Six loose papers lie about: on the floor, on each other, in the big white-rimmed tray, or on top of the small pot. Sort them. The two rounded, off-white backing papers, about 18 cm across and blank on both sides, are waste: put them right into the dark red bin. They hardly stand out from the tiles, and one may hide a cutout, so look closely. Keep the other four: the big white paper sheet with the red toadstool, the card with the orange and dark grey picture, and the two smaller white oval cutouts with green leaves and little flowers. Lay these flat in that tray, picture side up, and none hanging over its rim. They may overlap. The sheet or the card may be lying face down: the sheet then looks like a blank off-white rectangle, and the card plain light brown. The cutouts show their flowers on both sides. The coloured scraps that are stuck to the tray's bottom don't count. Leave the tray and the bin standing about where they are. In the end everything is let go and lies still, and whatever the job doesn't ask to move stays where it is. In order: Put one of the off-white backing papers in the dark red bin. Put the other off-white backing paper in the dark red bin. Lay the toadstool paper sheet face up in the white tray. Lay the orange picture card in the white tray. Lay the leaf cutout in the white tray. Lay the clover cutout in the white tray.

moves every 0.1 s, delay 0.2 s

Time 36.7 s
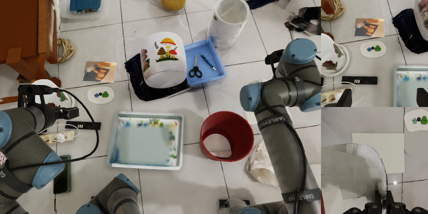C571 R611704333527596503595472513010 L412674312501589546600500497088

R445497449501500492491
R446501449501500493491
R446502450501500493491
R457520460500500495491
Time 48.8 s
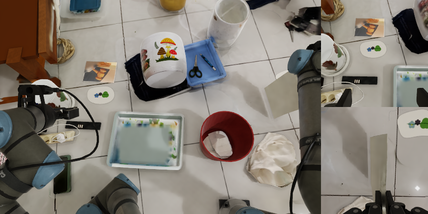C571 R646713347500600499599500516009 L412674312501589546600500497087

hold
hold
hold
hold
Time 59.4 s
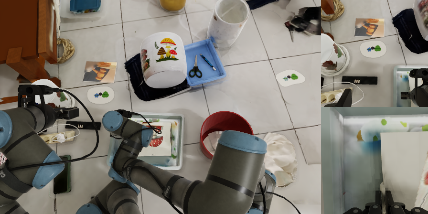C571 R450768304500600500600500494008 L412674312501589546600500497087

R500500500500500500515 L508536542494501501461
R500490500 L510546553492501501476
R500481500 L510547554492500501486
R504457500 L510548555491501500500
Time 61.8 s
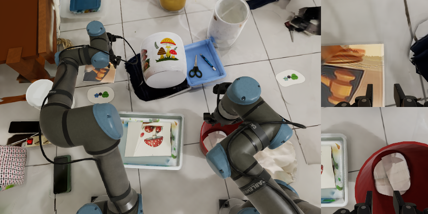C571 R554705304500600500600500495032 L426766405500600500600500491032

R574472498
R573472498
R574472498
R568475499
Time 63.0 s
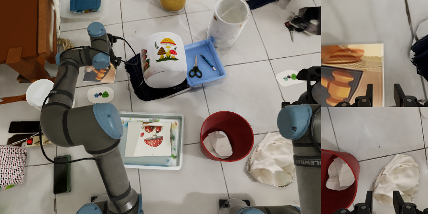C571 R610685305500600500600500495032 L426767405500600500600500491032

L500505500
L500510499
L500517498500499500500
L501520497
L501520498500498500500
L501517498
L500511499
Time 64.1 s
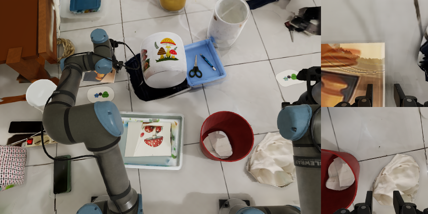C571 R610684305500600500600500495032 L426776404500600500600500493032

hold
hold
hold
L500501501
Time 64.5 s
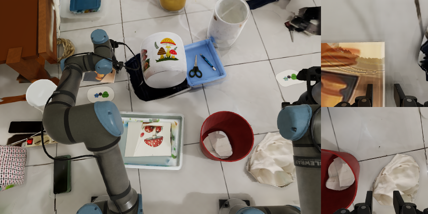C571 R609684305500600500600500495032 L426777404500600500600500493032

L500502501
L500503501
L500502500
L500502500
L500503500
L500504500
L500504500
L500503499
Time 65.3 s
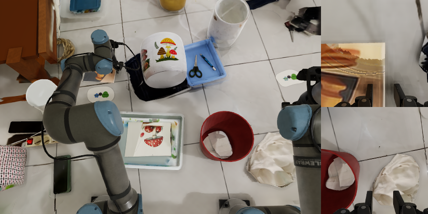C571 R610684305500600500600500495032 L426778404500600500600500493032

L500503499
L500504500
L500503500
L500503500
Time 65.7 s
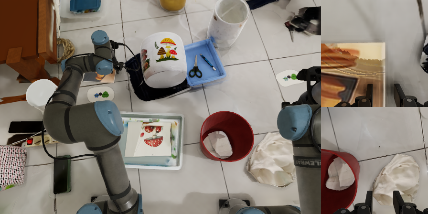C571 R610684305500600500600500495032 L426779404500600500600500493032

L500500500
hold
L500499500
hold
L500499499500500500468
L500498499500500500468
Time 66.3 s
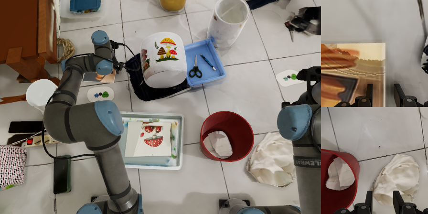C571 R610684305500600500600500495032 L426779404500600500600500493032

L500498499500500500469
L500499499499500500484
L500500500500500500492
L500499500500500500492
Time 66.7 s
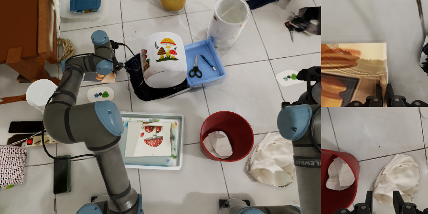C571 R610684305500600500600500495032 L426778404500600500600500493009

L500501500500500500492
hold
L498492500
L496485500
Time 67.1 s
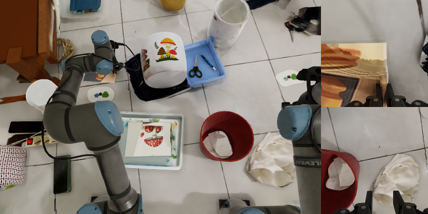C571 R610684305500600500600500495032 L426778404500600500600500493009

L492466501
L488451502
L485437502
L483433502
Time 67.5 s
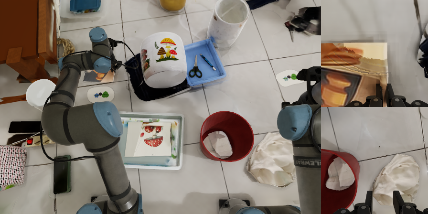C571 R610684305500600500600500495032 L425771404500600499600500493009

L481428503
L479425503
L480430502
L481437502
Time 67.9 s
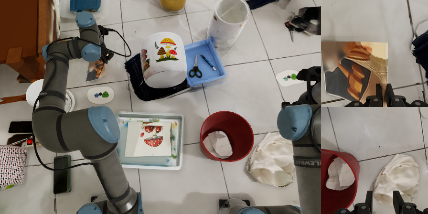C571 R610684305500600500600500495032 L419747404500600499600500493009

L487456501
L490469501
L496487500
L497493500
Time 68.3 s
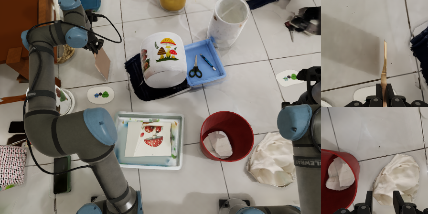C571 R610684305500600500600500495032 L413727405500600500600500493009

hold
hold
hold
hold
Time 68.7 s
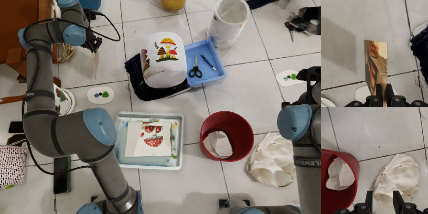C571 R610684305500600500600500495032 L413725405500600500600500493009

hold
hold
hold
hold
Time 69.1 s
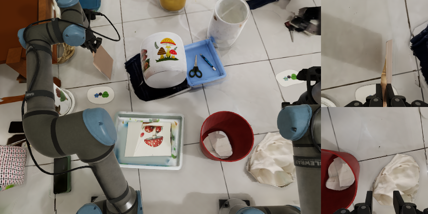C571 R610684305500600500600500495032 L413725405500600500600500493009

hold
hold
hold
hold
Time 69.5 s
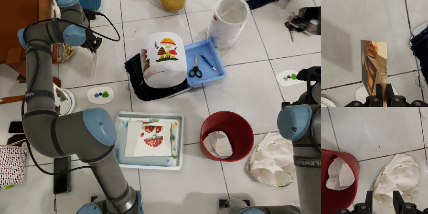C571 R610684305500600500600500495032 L413725405500600500600500493009

L501493495
L502486489
L505471471
L507462458
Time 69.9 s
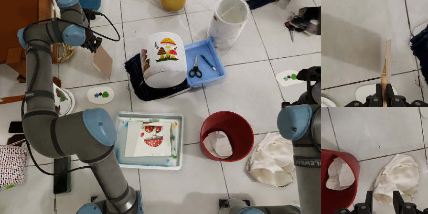C571 R610684305500600500600500495032 L413723404500600500600500493009

L510470441
L512485433
L513497427
L513497427
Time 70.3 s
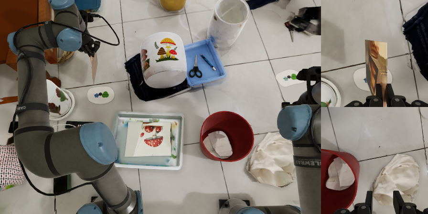C571 R610684305500600500600500495032 L416713388500600500600500493009

L512500427
L513500426
L513500426
L513499427
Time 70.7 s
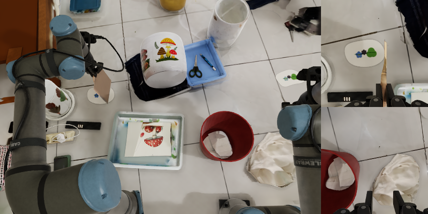C571 R610684305500600500600500495032 L422712361500600500600500493009

L512499427
L512500427
L513501426
L513501426500499500492
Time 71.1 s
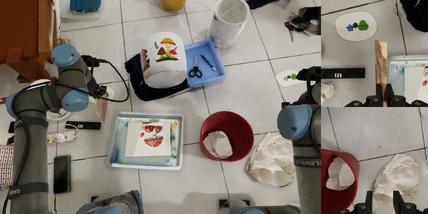C571 R610684305500600500600500495032 L427712335500600500600500493009

L518509435
L522518444
L533528467
L540531484
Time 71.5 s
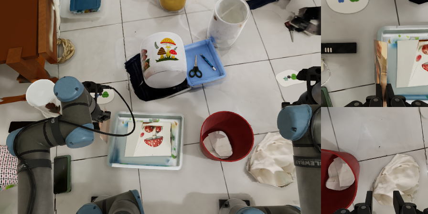C571 R610684305500600500600500495032 L433714310500600500600500494009

L547530496
L550527495
L550527495
L549530495
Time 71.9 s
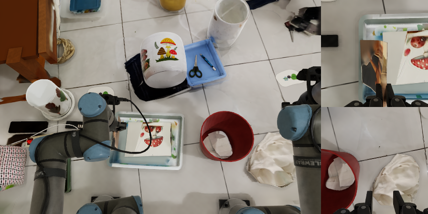C571 R610684305500600500600500495032 L448724303500600500600500494009

L545535495
L544537496
L542539496
L542539496
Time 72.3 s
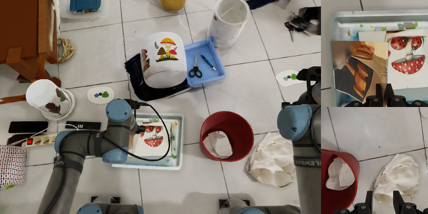C571 R610684305500600500600500495032 L465735302500600500600500494009

L540540495
L540541495
L538540495
L537538495
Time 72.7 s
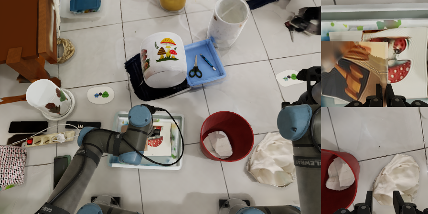C571 R610684305500600500600500495032 L480749302500600500600500494009

L531532496
L527529496
L520522497
L517519498
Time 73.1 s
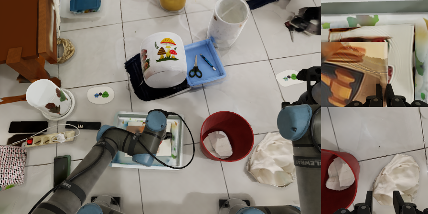C571 R610684305500600500600500495032 L492762301500600500600500494009

L511512499
L509508500
L505503500
L503501500
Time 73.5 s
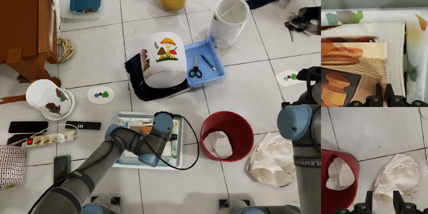C571 R610684305500600500600500495032 L497768300500600500600500494009

hold
hold
L501500500500500500523
L501500500500500500523
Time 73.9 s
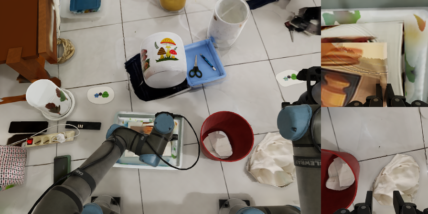C571 R610684305500600500600500495032 L498768300500600500600500494009

L501501500500500500523
L500501500500500500513
hold
hold
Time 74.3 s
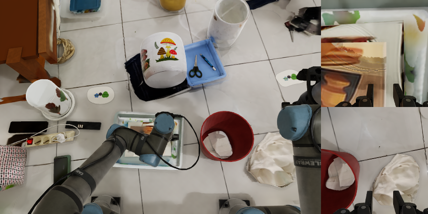C571 R610684305500600500600500495032 L498768300500600500600500494031

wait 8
L500491500
L500482500
L497460504
L493446508
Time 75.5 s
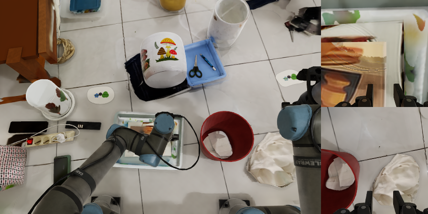C571 R610684305500600500600500495032 L498767300500600500600500494031

L475455527
L459478541
L447497553
L447500553
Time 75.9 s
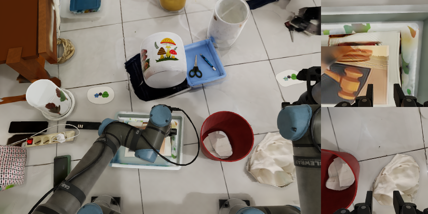C571 R610684305500600500600500495032 L493752305500600500600500494031

L447501553
L447501553
L447501554500499500500
L447502554
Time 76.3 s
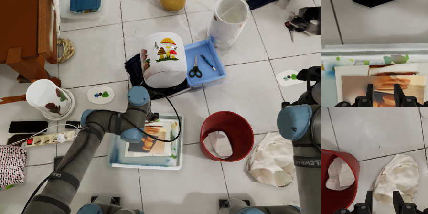C571 R610684305500600500600500495032 L473752324500600500600500494031

L447502554
L447502552
L447502552
L447502552
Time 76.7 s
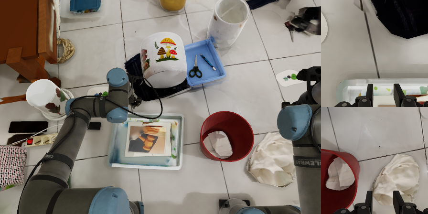C571 R610684305500600500600500495032 L453752343500600500600500495031

L447504553500499500500
L447506552
L463524536
L479541520
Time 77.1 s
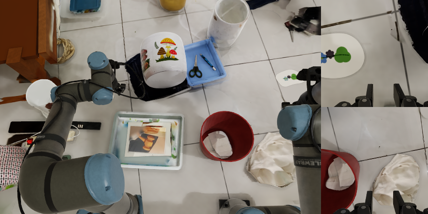C571 R610684305500600500600500495032 L434753361500600500600500495031

L495541505
L497529502
L500512500
L500506500
